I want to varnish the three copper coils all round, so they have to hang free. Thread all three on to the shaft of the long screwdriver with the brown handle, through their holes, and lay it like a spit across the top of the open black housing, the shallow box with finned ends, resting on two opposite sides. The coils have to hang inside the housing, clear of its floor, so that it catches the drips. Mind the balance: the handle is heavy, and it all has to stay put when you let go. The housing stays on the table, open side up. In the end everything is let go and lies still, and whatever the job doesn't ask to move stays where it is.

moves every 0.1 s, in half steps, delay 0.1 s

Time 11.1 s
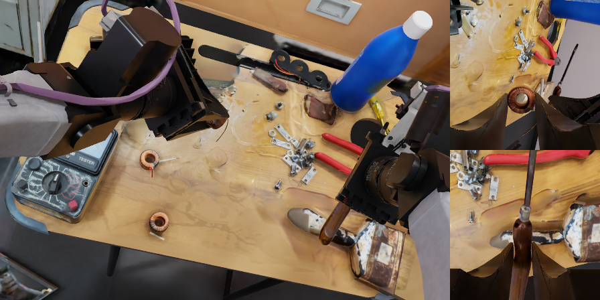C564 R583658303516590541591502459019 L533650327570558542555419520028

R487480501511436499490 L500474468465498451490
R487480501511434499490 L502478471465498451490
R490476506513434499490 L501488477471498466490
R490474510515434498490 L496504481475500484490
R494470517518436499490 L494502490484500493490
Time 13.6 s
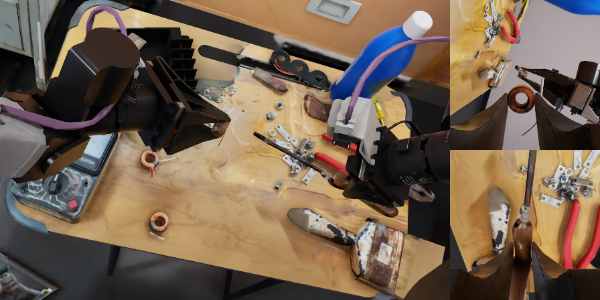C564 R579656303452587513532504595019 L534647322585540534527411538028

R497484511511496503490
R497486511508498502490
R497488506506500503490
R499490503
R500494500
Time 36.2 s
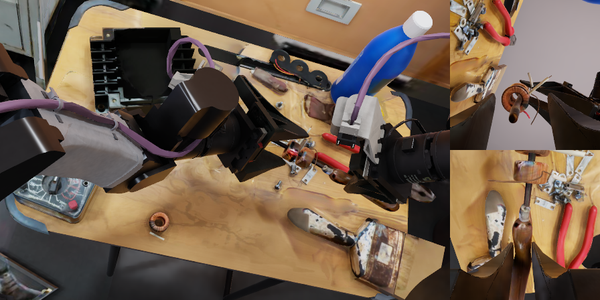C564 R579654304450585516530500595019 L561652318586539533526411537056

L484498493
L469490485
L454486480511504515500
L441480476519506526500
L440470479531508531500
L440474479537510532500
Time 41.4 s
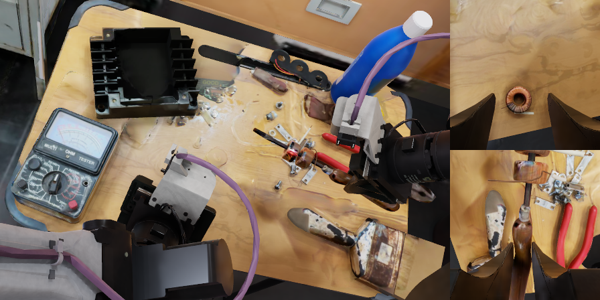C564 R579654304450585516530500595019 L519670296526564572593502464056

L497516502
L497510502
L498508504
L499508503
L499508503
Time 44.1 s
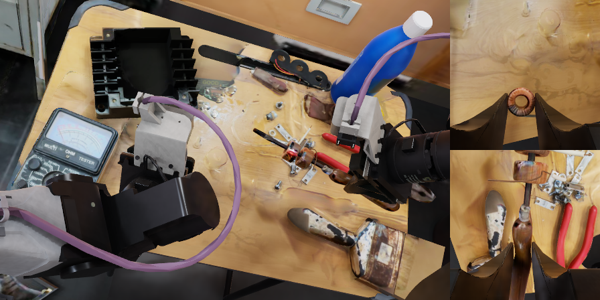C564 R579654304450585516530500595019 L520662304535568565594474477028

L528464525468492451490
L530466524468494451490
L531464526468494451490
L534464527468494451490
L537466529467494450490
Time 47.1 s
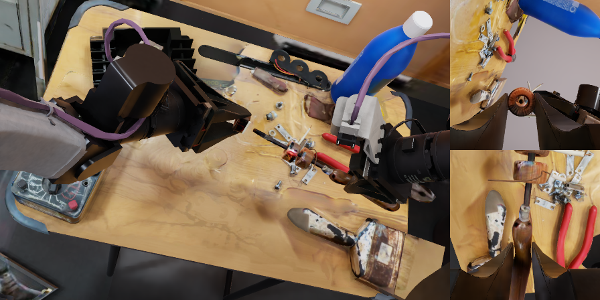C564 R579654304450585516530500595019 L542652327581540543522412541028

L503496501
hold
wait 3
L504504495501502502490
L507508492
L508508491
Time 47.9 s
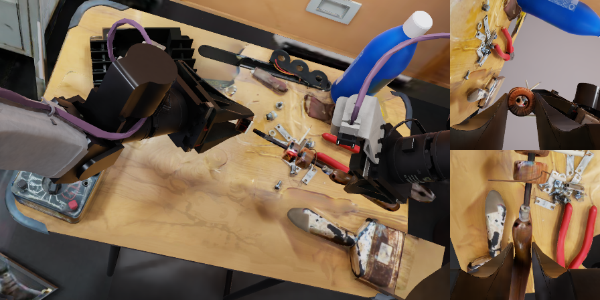C564 R579654304450585516530500595019 L543651326581540542522412542028

L510506494501504502490
L511504496
L514502497
L510502494501502502490
L505504497
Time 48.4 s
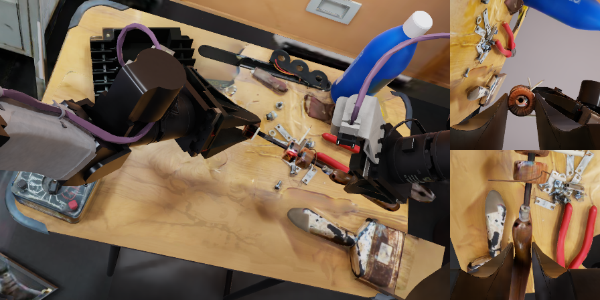C564 R579654304450585516530500595019 L546652324583540540523412541028

L501504502
L499504503
L499504503
L498504501
L498504501
L497504502
L497504502
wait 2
L504502500500502500490
L508502498
L519500494500506500490
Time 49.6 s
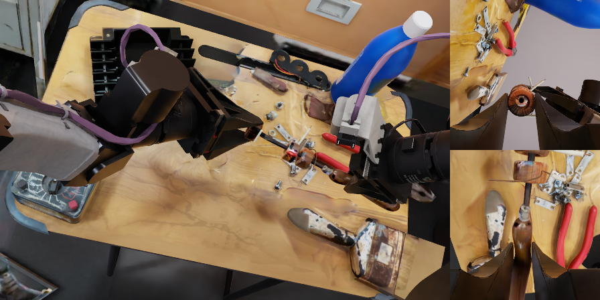C564 R579654304450585516530500595019 L547652324583540539523412541028

L528498489502506499490
L538496486503508498490
L540498482502510496490
L534498488501508497490
L527496491501506497490
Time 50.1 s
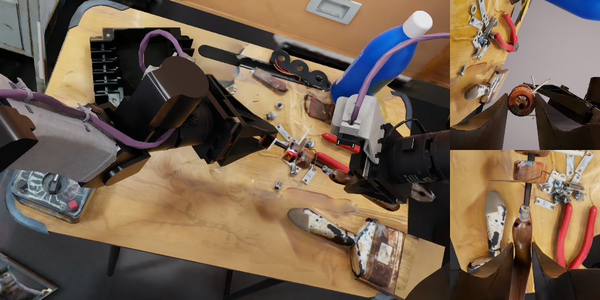C564 R579654304450585516530500595019 L553653322584540536525412540028

L518492495
L510494497
L503498498
hold
L502498499500502500529
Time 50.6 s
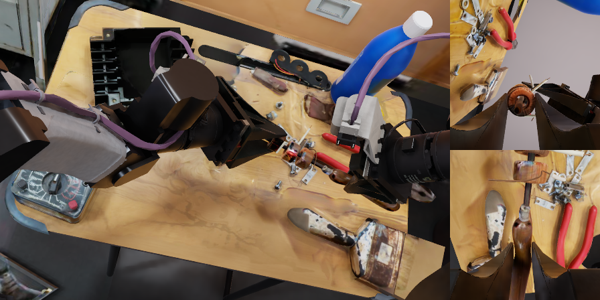C564 R579654304450585516530500595019 L555652321585539535525411539028

L502498499500502500529
L502498499502502499521
hold
hold
hold
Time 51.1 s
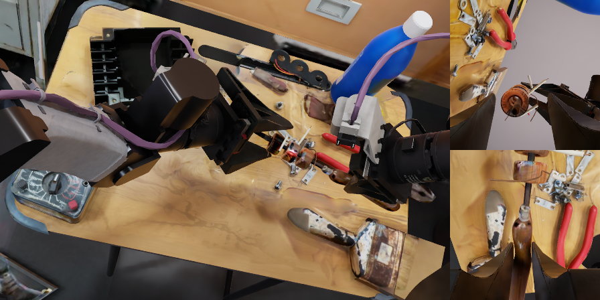C564 R579654304450585516530500595019 L555652321585539535525411538056

hold
L484494493
L469488485
L439482482503496505500
L417468480508490509500
L420462485510490510500
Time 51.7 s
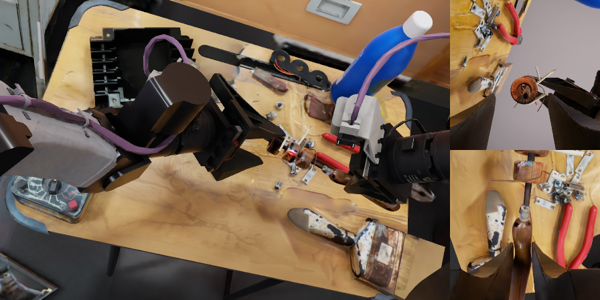C564 R579654304450585516530500595019 L551652317585541533528412538056

L416468502516486512500
L406482509516484516500
L397488512515482519500
L425488513514484513500
L424488516516486512500
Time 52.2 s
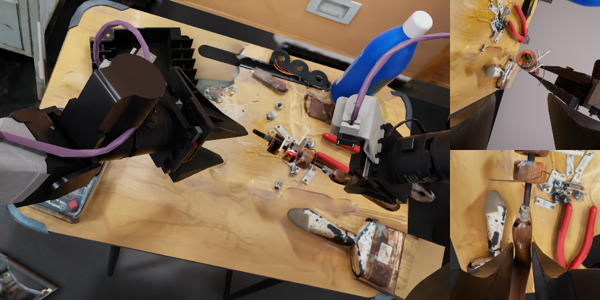C564 R579654304450585516530500595019 L535645315579546540534412534056

L413500517512486516500
L398500519513484518500
L426496515513488511500
R491500505500502500490 L427500514512490514500
R483500507500506500490 L415510516510488517500
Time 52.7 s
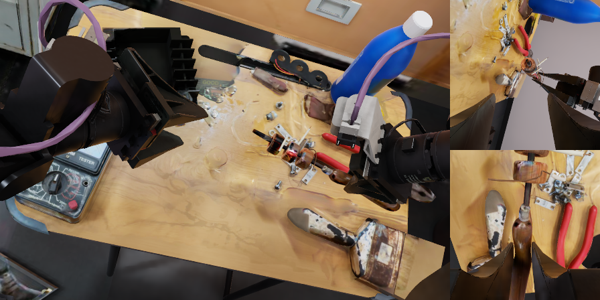C564 R579654304450585516530500595019 L521642319572548549538412530056

R479498507500510500490 L403506520512488516500
R477498504498508501490 L429502513511492512500
R463500503498512504490 L432506511510494513500
R452502509498516505490 L423514514509494516500
R440500511498522505490 L409512522510492517500
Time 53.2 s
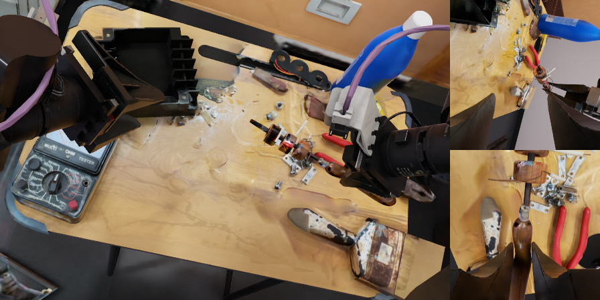C564 R576653307453586519534498594019 L506641323564551558543414528056

R449500503497520506490 L435510511510496513500
R446500503496522509490 L438512512510498513500
R444502506496524509490 L430514519509496516500
R434502510496526509490 L416518527510492517500
R448502502494522510490 L443510516508496514500
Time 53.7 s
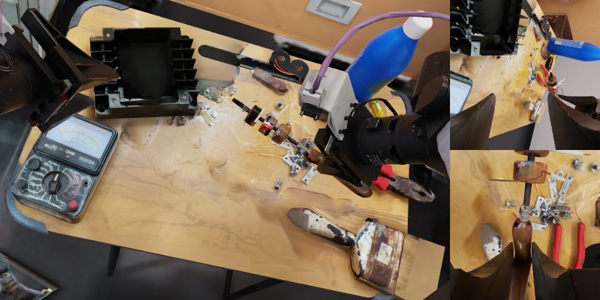C564 R568653312455586526544496590019 L491642330555553565549417526056

R448502502494524510490 L446510522511496515500
R444504506495526507490 L440510532512494516500
R436504509495528507490 L431510544513492518500
R430504510493534508490 L438508549513492518500
R425508513492540507490 L448502555513494515500
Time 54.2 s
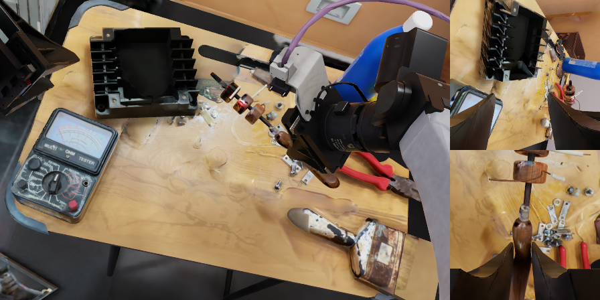C564 R557652317456584533555495584019 L478645336546555570556421526056

R446508503491532505490 L467496539512496509500
R446510503489534504490 L480494521508498507500
R442510512492538502490 L490490506506500503500
R452510509494530501490 L491490505
R450516505491532500490 L491490505
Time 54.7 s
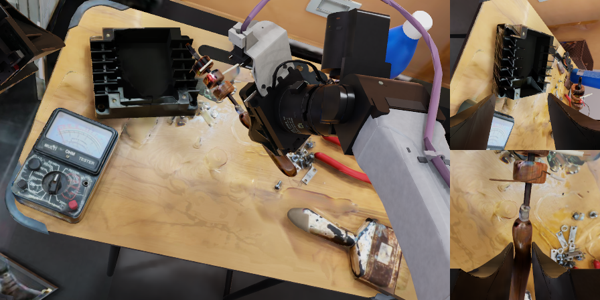C564 R543651322460582540568497574019 L474646342542554573560423523056

R448520513490534499490 L492490507
R456520511492528498490 L494490506
R455524514489532497490 L497490502
R450518529494536497490 L498492501
R457512526496528498490 L498492501
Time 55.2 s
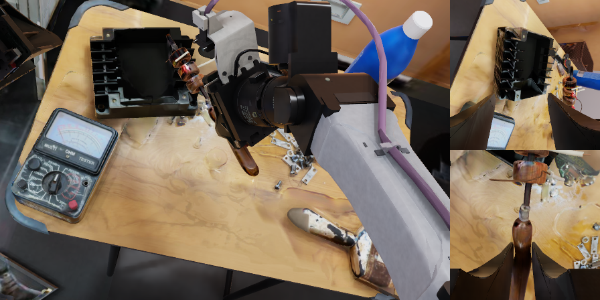C564 R532654324466584542577500563019 L473646342541554574560423523056

R452508534498534497490 L500494500
R449508540500538496490
R454504537501532497490
R460508532501532497490
R466508533502532495490
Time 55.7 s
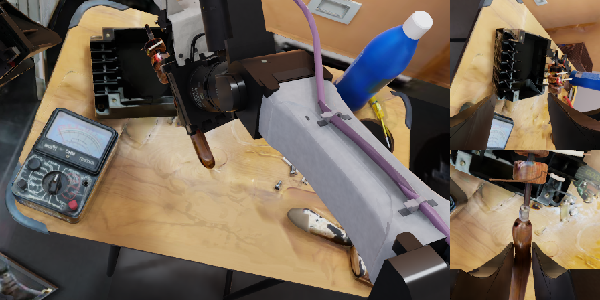C564 R521657328473586543586502551019 L473645342541553574560423522056

R462508535502530495490
R467508530502528496490
R476506527504526495490
R482506524504522495490
R483506523504520495490
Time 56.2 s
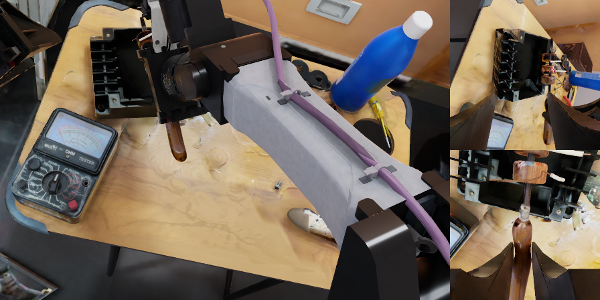C564 R514659332480587544592502538019 L473645342541553574560423522056

R485506522504516495490
R484504521504516495490
R484504521504514495490
R486504520504514495490
R491504517502512496490
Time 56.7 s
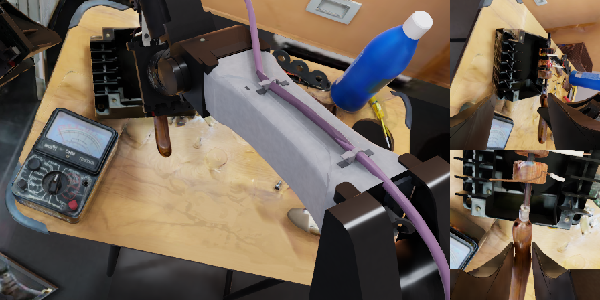C564 R511660334483587546595502531019 L473645342541553574560423522056

R496502514502508496490
R498500513504506495490
R500500512504504495490
R500500512504504495490
R499500510504504495490
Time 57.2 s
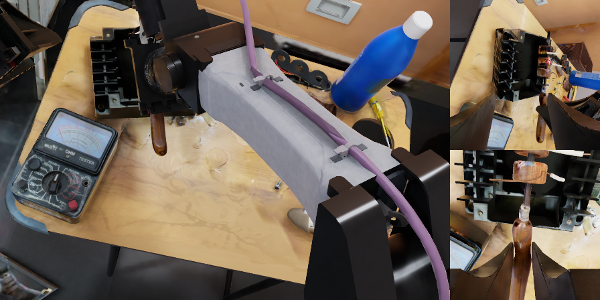C564 R511661334485588546596502529019 L473645342541553574560423522056

R498500508504504495490
R499500507
R500500504
hold
hold
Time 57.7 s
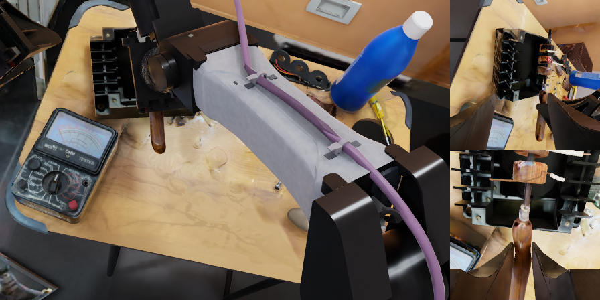C564 R511661335488587547596499527019 L473645342541553574560423522056

hold
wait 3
R500508500498498501490
R499514498496500500490
R499520498493500499490
R500524496491500500490
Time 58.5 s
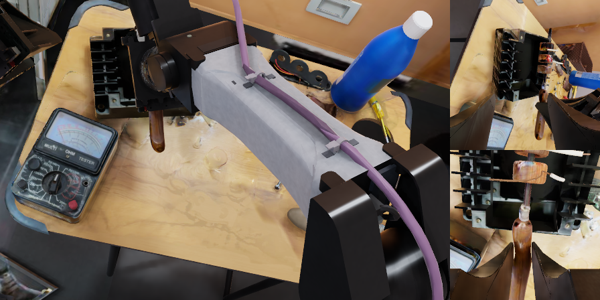C564 R510662336488587547596499527019 L473645342541553574560423522056

R500516496492500502490
R500512496494498501490
R499514498494498501490
R501514497494498501490
R500514496494498501490
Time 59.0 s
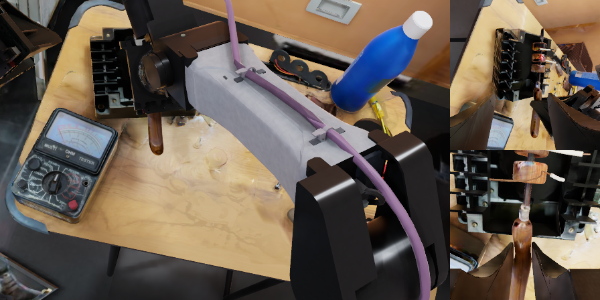C564 R510665336489589545596498527019 L473645342541553574560423522056

R500510496494498501490
R501506497
R501504497
R502504495
R502504495
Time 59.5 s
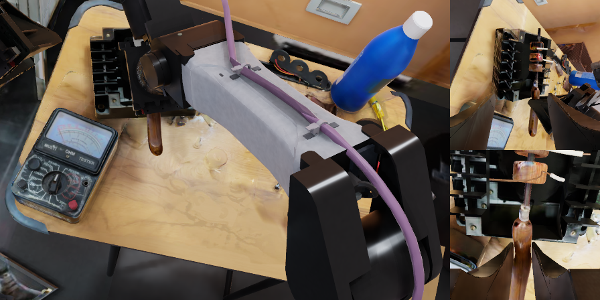C564 R510666336489589544596498527019 L473645342541553574560423522056

R502504495
R502504495
R502504495
R502504495
R502504495
R501504497
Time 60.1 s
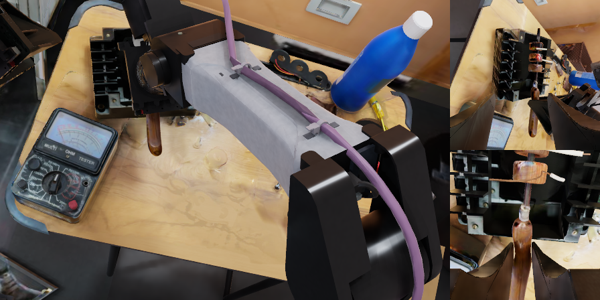C564 R510666336489589543596499527019 L473645342541553574560423522056

R502504496
R502504496
R503504498
R502504499500500500528
R502504499500500500528
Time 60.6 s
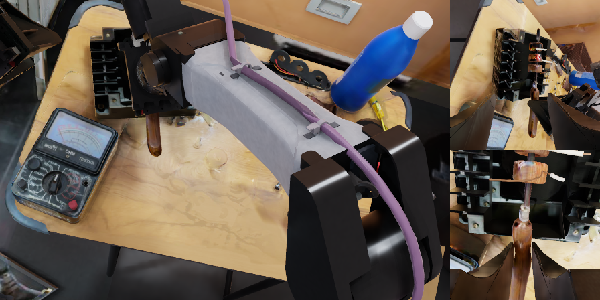C564 R510666336488590543596500528021 L473645342541553574560423522056

R503504498500502500523
R504504500
R504504500
R504504500
R503504498
R505490493
R507478484
R510448474
R511420466
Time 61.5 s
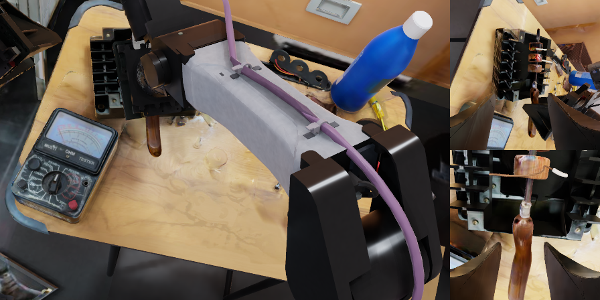C564 R510666333489591540596500528046 L473645342541553574560423522056

R505398472509502504500
R500392479512502505500
R494418494512502505500
R490440506515500506500
R489458509512500505500
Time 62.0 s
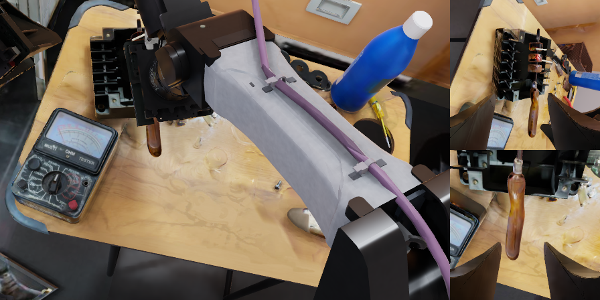C564 R514656327490592538596500527046 L473645342541553574560423522056

R491462508511500503500
R490462506511500503500
R491462508511500503500
R491464508509500504500
R492474507508500502500
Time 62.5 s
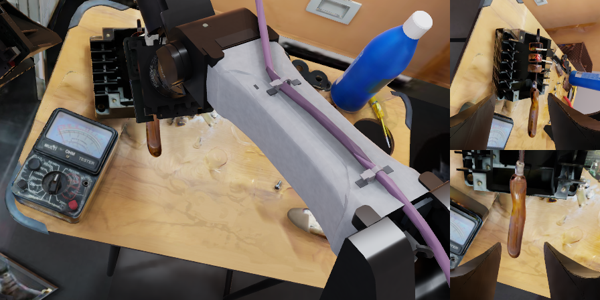C564 R513653328489591540596500527046 L473645342541553574560423522056

R497490502
hold
hold
hold
hold
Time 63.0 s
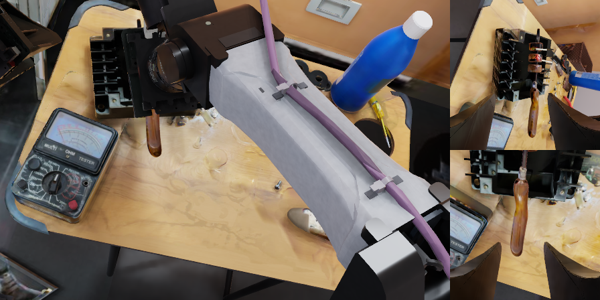C564 R512650328488590543596500527046 L473645342541553574560423522056

hold
hold
hold
hold
hold
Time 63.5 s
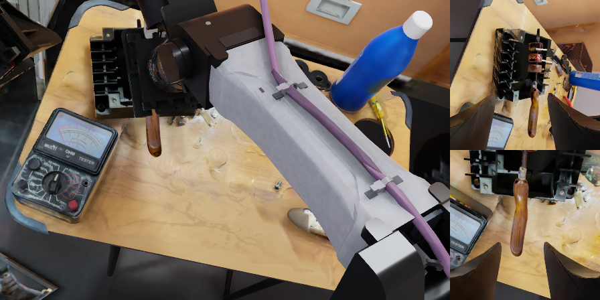C564 R512650328488590543596500527046 L473645342541553574560423522056

hold
hold
hold
hold
hold
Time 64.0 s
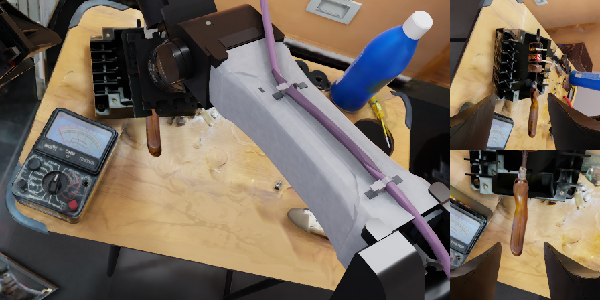C564 R512650328488590543596500527046 L473645342541553574560423522056

done
